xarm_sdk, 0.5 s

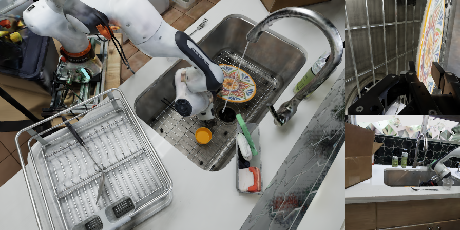R 627 -196 92, 57 55 -61, 45 41 79, 30. Camera 367 -756 976, 3 46 -89, 100 -8 0
arm.set_servo_cartesian([626.5, -195.6, 91.8, 127.4, -0.8, 133.7])
arm.set_gripper_position(287)

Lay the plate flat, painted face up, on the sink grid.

arm.set_servo_cartesian([624.4, -204.2, 66.0, 131.6, 0.0, 134.0])
